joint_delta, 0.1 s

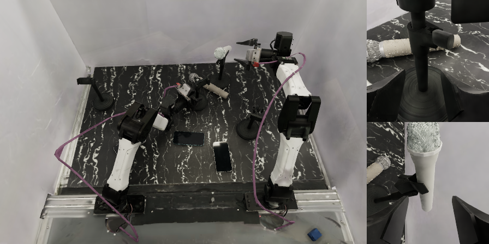R joints -6 126 113 -11 -73 -79, 579 -209 273, 36 92 -14, 56 -9 83, 66. L joints -28 138 71 68 22 0, 503 -29 67, 65 -76 3, -76 -65 0, 52. Camera -176 27 962, 51 1 -86, -2 -100 -2

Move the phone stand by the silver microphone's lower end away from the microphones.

R500500500500500500501 L498510517475492500460
